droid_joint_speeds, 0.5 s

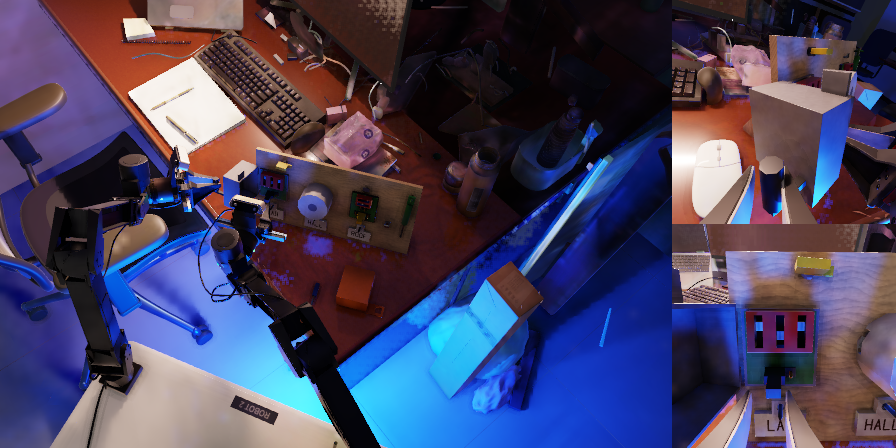R joints 58 144 106 28 53 6, 455 164 106, 99 9 -12, 9 -100 1, 26. L joints 19 108 58 27 69 7, 458 288 126, 62 -77 -18, -72 -64 27, 20. Camera -153 -269 1244, 47 19 -86, 37 -93 0

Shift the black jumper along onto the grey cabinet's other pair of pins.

[-0.05, 0.07, 0.08, -0.01, -0.06, -0.01, 0.71, 0.00, 0.00, 0.00, 0.00, 0.00, 0.00, 0.78]
